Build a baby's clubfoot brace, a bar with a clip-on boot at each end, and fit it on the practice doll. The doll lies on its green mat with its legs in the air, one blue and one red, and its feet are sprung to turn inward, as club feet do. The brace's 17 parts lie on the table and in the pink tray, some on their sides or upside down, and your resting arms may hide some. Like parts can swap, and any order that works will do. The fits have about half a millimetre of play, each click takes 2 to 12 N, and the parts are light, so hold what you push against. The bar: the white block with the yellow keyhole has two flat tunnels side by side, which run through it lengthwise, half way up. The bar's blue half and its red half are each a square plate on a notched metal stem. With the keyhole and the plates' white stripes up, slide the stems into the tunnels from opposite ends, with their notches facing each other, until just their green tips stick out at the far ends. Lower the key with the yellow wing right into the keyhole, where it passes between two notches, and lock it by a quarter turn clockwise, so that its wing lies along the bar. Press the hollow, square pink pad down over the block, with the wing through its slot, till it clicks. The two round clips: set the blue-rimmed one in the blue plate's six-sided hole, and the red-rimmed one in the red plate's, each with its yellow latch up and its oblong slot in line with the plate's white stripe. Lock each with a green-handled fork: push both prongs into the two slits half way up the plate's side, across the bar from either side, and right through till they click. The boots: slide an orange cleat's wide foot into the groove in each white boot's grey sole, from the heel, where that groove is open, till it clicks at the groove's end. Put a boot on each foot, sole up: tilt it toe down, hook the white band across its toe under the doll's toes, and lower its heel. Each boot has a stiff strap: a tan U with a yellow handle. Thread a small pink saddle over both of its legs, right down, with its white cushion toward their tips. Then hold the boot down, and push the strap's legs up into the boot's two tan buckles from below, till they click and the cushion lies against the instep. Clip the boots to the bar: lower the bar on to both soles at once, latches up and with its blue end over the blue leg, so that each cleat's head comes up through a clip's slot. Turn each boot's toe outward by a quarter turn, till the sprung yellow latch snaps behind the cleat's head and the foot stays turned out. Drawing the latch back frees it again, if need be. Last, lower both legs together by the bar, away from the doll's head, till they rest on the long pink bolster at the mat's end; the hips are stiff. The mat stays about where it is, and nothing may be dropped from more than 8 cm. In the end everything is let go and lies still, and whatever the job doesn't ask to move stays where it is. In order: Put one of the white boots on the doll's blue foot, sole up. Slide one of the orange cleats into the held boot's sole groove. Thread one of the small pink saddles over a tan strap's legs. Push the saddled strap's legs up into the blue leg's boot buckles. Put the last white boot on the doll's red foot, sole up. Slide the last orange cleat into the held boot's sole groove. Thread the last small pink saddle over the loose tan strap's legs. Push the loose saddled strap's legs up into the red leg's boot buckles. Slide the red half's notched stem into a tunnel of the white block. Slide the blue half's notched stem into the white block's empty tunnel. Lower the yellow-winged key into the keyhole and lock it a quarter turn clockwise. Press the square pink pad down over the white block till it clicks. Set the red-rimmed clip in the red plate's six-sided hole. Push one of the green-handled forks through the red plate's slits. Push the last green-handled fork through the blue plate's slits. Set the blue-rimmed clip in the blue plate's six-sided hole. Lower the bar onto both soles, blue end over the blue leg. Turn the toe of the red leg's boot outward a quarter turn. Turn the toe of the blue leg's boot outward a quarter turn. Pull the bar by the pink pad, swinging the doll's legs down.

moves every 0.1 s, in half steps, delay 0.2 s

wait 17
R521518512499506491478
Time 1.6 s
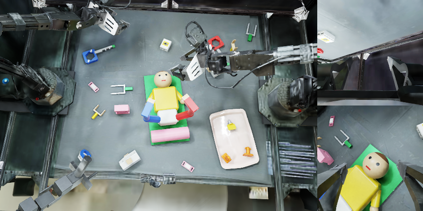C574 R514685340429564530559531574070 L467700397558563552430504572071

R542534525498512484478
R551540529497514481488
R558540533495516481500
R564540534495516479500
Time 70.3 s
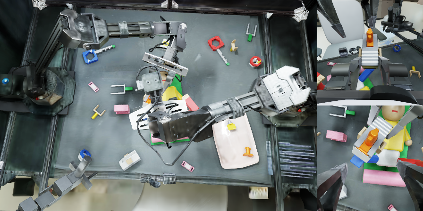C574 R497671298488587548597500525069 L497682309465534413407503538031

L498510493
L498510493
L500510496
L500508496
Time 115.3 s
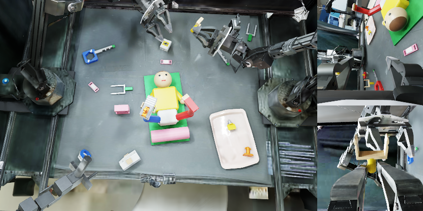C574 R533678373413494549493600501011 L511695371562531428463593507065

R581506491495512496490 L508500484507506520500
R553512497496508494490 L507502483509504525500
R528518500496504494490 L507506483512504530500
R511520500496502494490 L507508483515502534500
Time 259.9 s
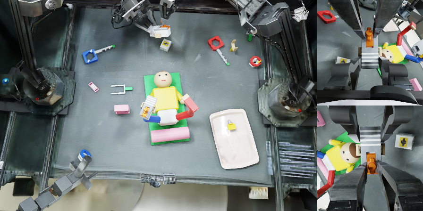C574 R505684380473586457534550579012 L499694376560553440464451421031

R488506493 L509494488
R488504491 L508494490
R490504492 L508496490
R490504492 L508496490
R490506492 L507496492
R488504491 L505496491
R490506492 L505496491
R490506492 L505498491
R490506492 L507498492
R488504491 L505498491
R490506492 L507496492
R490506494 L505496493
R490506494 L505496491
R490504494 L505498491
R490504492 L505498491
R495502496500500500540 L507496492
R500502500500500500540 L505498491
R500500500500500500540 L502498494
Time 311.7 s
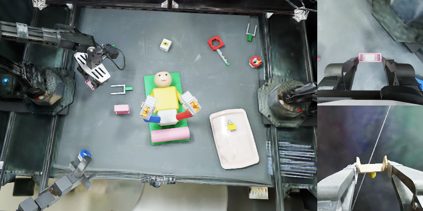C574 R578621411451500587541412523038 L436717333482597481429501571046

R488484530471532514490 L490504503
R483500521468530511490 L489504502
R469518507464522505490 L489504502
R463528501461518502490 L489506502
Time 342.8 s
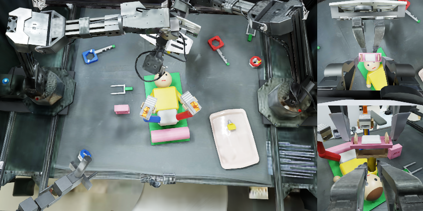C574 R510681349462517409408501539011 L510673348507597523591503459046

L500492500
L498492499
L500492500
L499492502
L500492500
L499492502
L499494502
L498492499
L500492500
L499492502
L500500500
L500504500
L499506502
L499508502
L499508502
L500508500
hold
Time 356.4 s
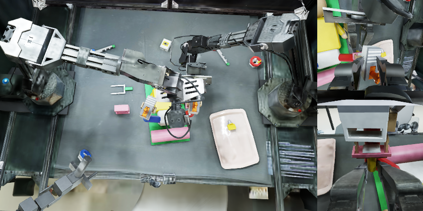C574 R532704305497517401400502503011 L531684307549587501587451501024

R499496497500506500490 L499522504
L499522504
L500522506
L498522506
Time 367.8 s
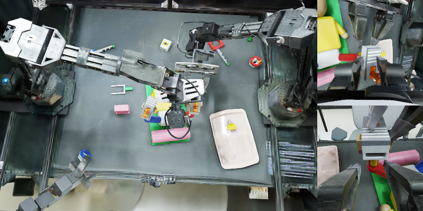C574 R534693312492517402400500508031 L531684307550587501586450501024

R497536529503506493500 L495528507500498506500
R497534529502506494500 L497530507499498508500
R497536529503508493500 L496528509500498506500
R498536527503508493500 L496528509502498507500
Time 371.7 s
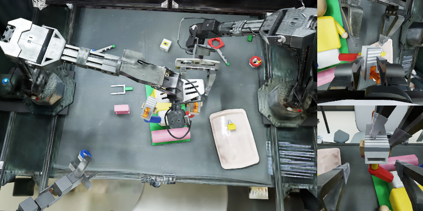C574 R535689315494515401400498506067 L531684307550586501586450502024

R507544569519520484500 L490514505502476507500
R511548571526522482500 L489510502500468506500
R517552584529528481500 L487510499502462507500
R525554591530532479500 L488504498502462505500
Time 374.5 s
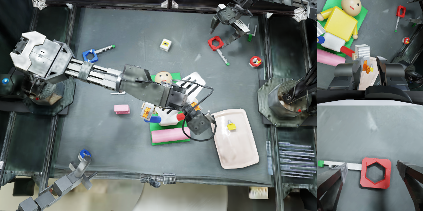C574 R562713381455582465441502581069 L525671306537589528571454553024

R535520526504510491500 L504492495
R532520523504510491500 L504492495
R532520523504510491500 L504494495
R530518522504510491500 L503494497
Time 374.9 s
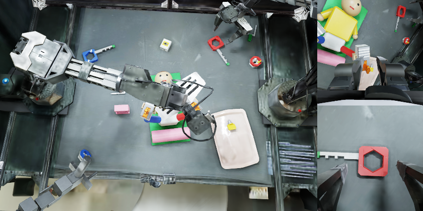C574 R566714384455584470445500583070 L525671306537589528571454553024

R532518523503510493500 L503494497
R527518519502508494500 L501496498
R522518515500506494500
R519516512500504494500
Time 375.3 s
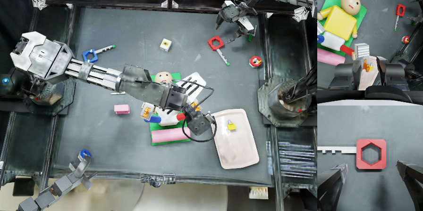C574 R568714387456586473448499585070 L526670306538588528571453553024

R518516509500504494500
R517514511500504494500
R516516508500504496500
R517516511
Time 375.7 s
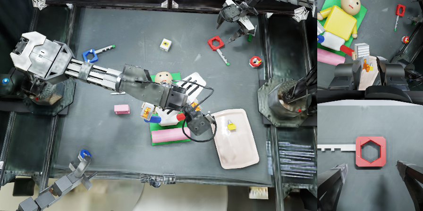C574 R568715387456586474448499586070 L526670306538588528571453553024

R516516508500504496500
R516516508500504496500
R515516510500504496500
R517516511500504496500
R516516508500504496500
R517516511500502496500
R517516511500502496500
R517516511500504496500
R517516511500504496500
R514536508498504495500
R511552504496506494500
R512556502494506493500
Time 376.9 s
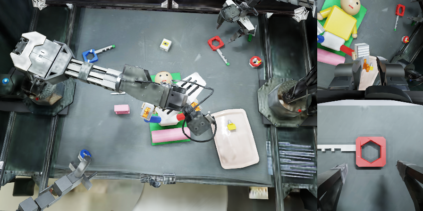C574 R568715387455586475449499586070 L526670306538588528571453552024

R511558500494504493500
R511556498495504492500
R511554498495502492500
R510548497495502492500
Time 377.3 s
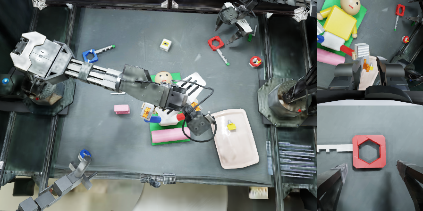C574 R568719387455586475451499587070 L526670306538588528571453552024

R510544495496502494500
R508542495496502494500
R508542495496500494500
R507542494496500494500
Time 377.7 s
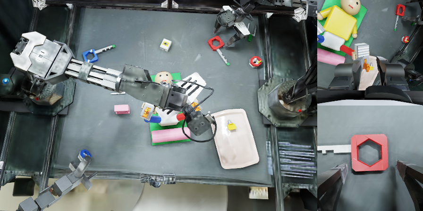C574 R567723387456586475451500587070 L526670306538588528571453552024

R509538493496500494500
R510534495496500494500
R513528499496500494500
R515528500496502494500
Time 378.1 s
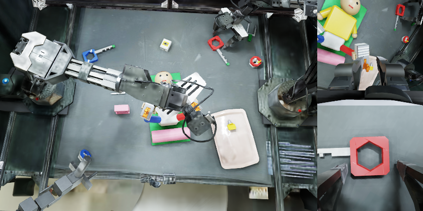C574 R566725386455586475451500587070 L526670306538588528571453552024

R515526500496502494500
R515526500496500494500
R514526497496500494500
R515526500496500494500
R515526500496500494500
R515526500496502494500
R515528500497502492500
R513528499497502492500
R515526500496500494500
R515526500496500494500
R515526500496500494500
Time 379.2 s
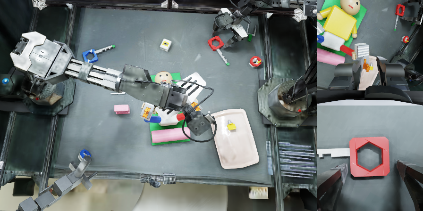C574 R566725386456586475451500587070 L526670306538588528571453552024

R515526500496502494500
R515526500496500494500
R515526500496500494460 L505500530488500504540
R515526500496500494460 L510498556476500508540
R514526501496502494460 L513494572476496506534
R514526501498502495460 L510494585474494505515
R514526501496500494460 L504498579470498505505
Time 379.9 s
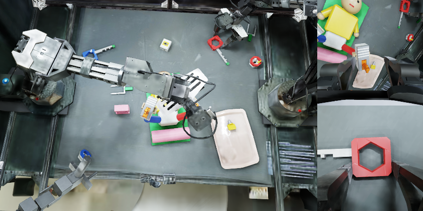C574 R566725386455586475451500587054 L526671309535591520574459554061

R514526501498500495460 L501498563473500504500
R515526500496500494490 L496496571471498504500
R514526501498502493490 L491502572469500503500
R514526501496502494490 L489500560471500502500
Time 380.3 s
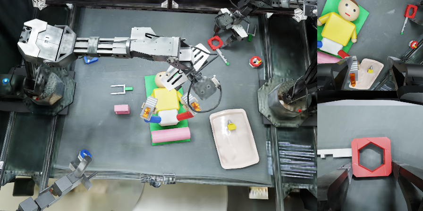C574 R566725386455586475451500587054 L528672322531595506574472561070

R514500501496500494490 L482506568469498503500
R512474502496502494490 L478512569465498501500
R512470507 L481510555471498502500
R506454522508506495490 L479504558473496498500
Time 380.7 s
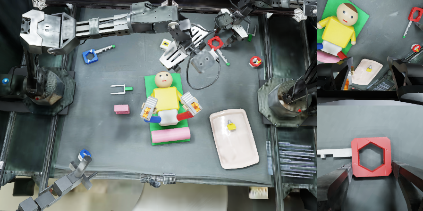C574 R566724385456586473451502587054 L526673334530595490575483564070

R505442530516510493490 L478504556469498497500
R505446532517510494490 L479502548472500495500
R501444537521516495490 L477498560471496493500
R501440541525520497490 L474498561468496490500
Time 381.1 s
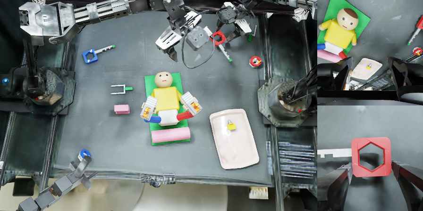C574 R566714386456587478454499589054 L524674344532591475574492567070

R502448539522518498490 L478494551472494489500
R503446537522520498490 L476492555473492487500
R503442536523522501490 L474490554472492485500
R501444535523520501490 L478492545474494485500
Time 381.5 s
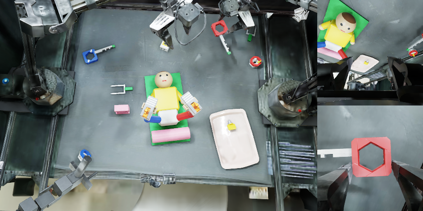C574 R565703390454588493464488592054 L521674355538584462572499569070

R503444531523522502490 L473492554474490485500
R505440530522524504490 L471492551472490483500
R507448526520520504490 L474496546475490486500
R506448524519520505490 L470496549476488484500
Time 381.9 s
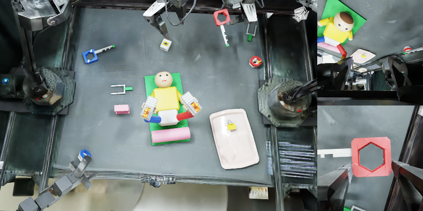C574 R564690393451586511476474594054 L517673364547575453569502572070

R506440522519522507490 L467500547474488484500
R506444522519522507490 L467500541476488484500
R509442521518522509490 L465500546476486484500
R510440519519522512490 L464500544474484484500
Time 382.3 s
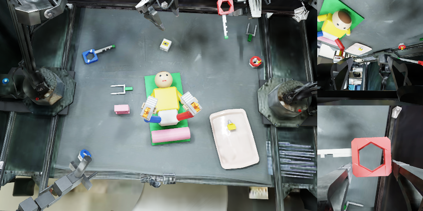C574 R564676394447581526488462592054 L512673373556564447565506576070

R510444519517520511490 L467500541476484484500
R509442514517520511490 L478496524485490490500
R510436513518522514490 L488494508491496495500
R510440513516520513490 L496494494495500496500
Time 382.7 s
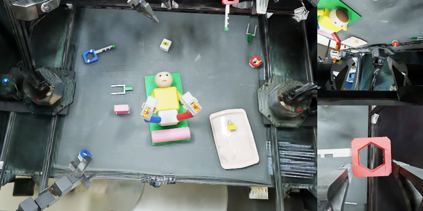C574 R564663394443572540502452588054 L507674381566553446558510581070

R513440516518520514490 L497494492
R516438519519522516490 L497494492
R514456520516520513490 L498494493
R517462534519522512490 L498494495
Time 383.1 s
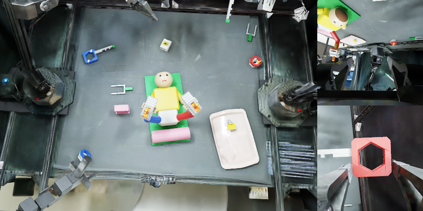C574 R566649392441560553516444581054 L506674382567552447557510581070

R520466547523524511490 L498496495
R522462560530526512490 L498494495
R521466566532528510490 L498494495
R515470570535524509490 L498494495
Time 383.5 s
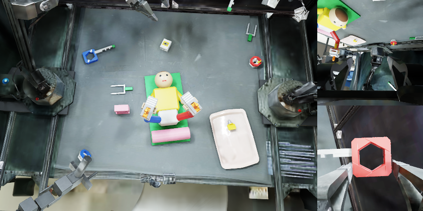C574 R569639394442546567531436570054 L506674382567552447557510581070

R508474568538518506490 L498498495
R499476564540512507490 L497496497
R489480560543506506490 L497498497
R474488550541498505490 L497496497
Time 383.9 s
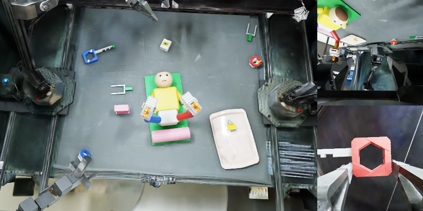C574 R572631402448525582544426551054 L506674382567551446557510581070

R463492539541492505490 L497496497
R448502523538482502490 L497496497
R440510511535476499490 L497496497
R431520495531470497490 L497496497
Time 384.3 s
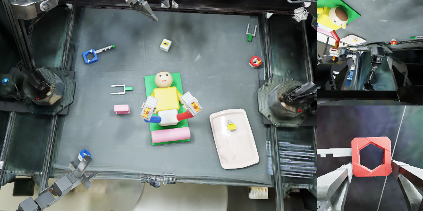C574 R568626407446500584549419531054 L506674382567551446557510581070

R427526484526464499490 L499498497
R422536474520460499490
R421544465518458498490
R445540481510472495490
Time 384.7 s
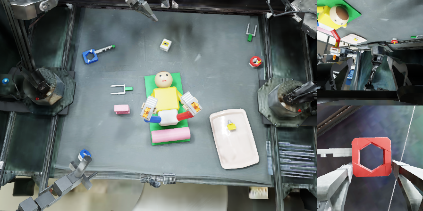C574 R558625403432484572545414523054 L506673381567550446558510581070

R449544478506472496490
R444552472504468495490
R449550476502470494490
R448556473502470494490
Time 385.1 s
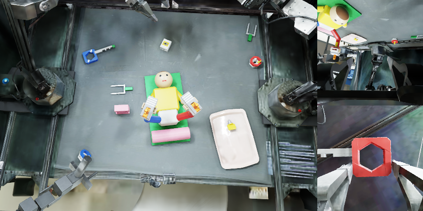C574 R549629396421478557540411522054 L506673381567550446558510581070

R446564468502468494490
R450564470500470494490
R449570471501470492490
R446576474502472490490
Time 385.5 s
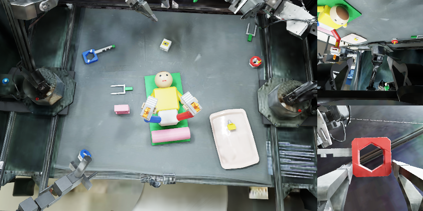C574 R542635389412478542535410525054 L506673381567550446558510581070

R449576478502474490490
R448582484504478489490
R446586494507482488490
R451578500505486487490
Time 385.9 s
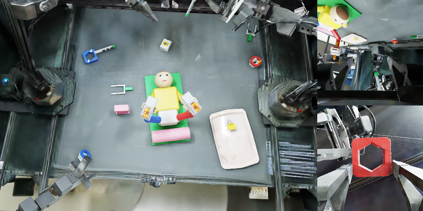C574 R534644384406480528527407525054 L506673381567550446558510581070

R449578497507486488490
R449580499509486488490
R453574499506488490490
R455576495505488491490
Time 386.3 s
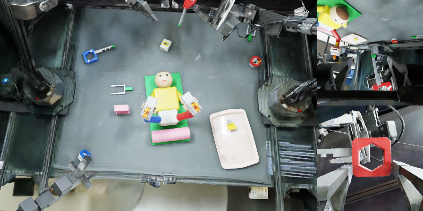C574 R527655383403486521518404521054 L506673381567550446558510581070

R458574492507488492490
R460572493505488491490
R471550497504490495490
R477546498503492497490
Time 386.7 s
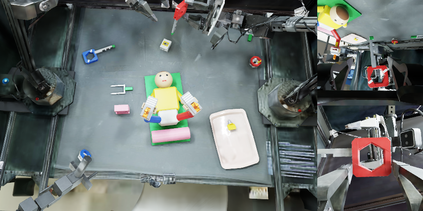C574 R520667381402491515511402516054 L506673381567550446558510581070

R480544496503492497490
R481544495501492496490
R481538495501492498490
R484534498501494498490
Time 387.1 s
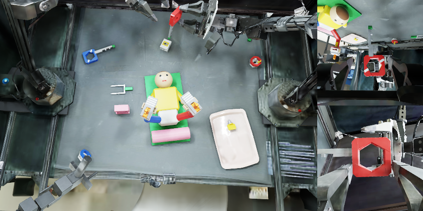C574 R517673380401493512508401512054 L506673381567550446558510581070

R486528499
R487530499498494499490
R487530499499494497490
R487530499501494498490
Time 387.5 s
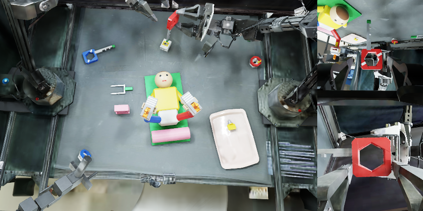C574 R515676379401494511507401510054 L506673381567550446558510581070

R490526498
R494522500
R494518500
R497516503
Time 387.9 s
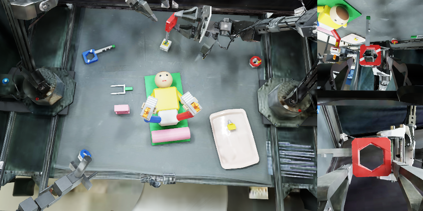C574 R513678378401495510505401509054 L506673381567550446558510581070

R495516502
R497516503
R495514502
R497514503
R495514502
R497514503
R495514502
R495514502
R495514502
R497514503
R497514503 L513508490
R497510501 L525518480499500497500
R497508501 L525518480
R497510501 L525520475
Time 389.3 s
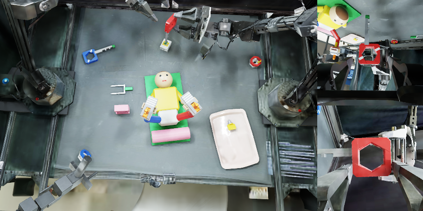C574 R513679378401495509506401509054 L507673381568550446557510582070

R499508502 L523520479
R499506504 L522522481
R499506504 L517520483
R499506502 L514520486
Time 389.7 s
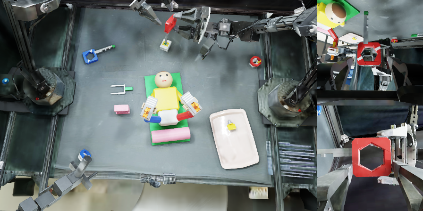C574 R513679378400495509505401509054 L510675378569549447557509582070

R499506502 L514522486
R500506504 L517522485
R499506502 L517522483
R499506502 L515520484
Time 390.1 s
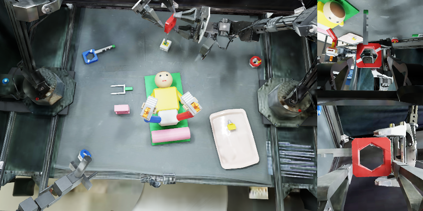C574 R513679378400495509506401509054 L512676377569549447557509582070

R501506503 L511518487
R500504500 L508516490
L505514493
R501504503 L505514493
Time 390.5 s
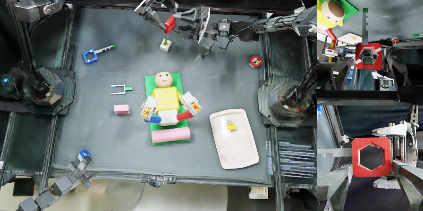C574 R513680378400495508505401510054 L514677376569549447557509582070

R501504503 L505516491
R501502503 L505514493
R501500503 L505514493
L505514493
L505514493
L505514493
L505514493
R500500504 L505514493
R501498503 L505514493
L505514493
L505512493
L505514493
L505514493
L504518491
L504524491497500501500
L504528489496498500500
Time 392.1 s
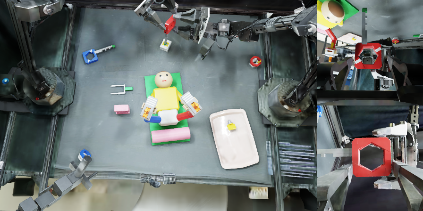C574 R512680378400495508505401510054 L514677376569549447557509582070

L504526489
L504520489
L504514491
L505512493
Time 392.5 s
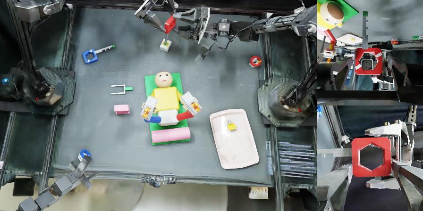C574 R513680378400495508505401510054 L514680375570548447555510583070

L505510491
L505510491
L505510491
L504510491
L504510495
L504508495
L501508498
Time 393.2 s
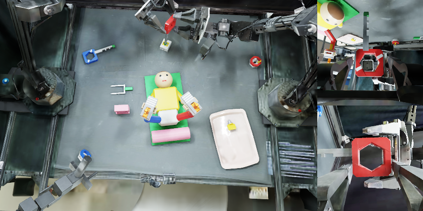C574 R513680378400495508505401510054 L514681375570548447556510582070

L501506498
L501504498
L501506498
L501506498
L501506498
L501506498
L501506498
L503506499
L503504499
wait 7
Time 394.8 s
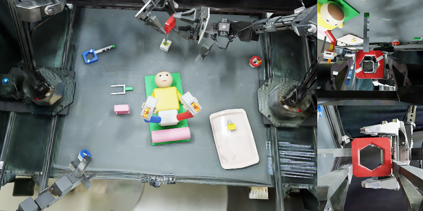C574 R513680378400495508505401510054 L514682374569548447556510582070

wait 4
L500492504
L500484506
L499486508
L498490506
L498494506
L498496506
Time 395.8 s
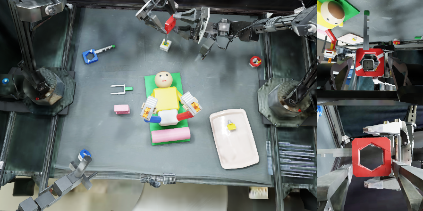C574 R513680378400495508505401510054 L514681374569548446557510582070

L498496506
L498496506
L498496506
L498496506
L499496504
L499496504
L499494504
L499494504
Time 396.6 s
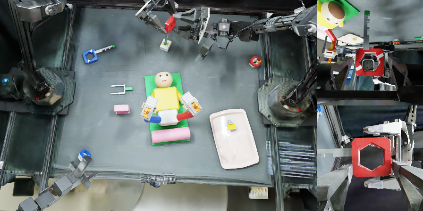C574 R513680378400495508505401510054 L514681374569548446557511582070

L499496504
L499498504
L499496504
L499496504500500500460
L499496504500500500460
L500496504501500498460
L500498504501498498460
L499498504500500500460
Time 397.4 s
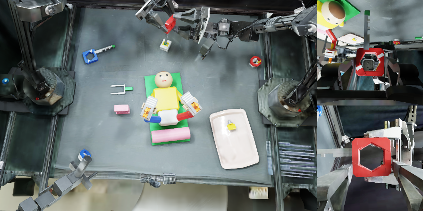C574 R513680378400495508505401510054 L514680374569548446557511582054

L499498504500500500460
L500498504
L500498504
L500498504
L500498504
L500498504
L500498504
hold
L499500504
L499500504
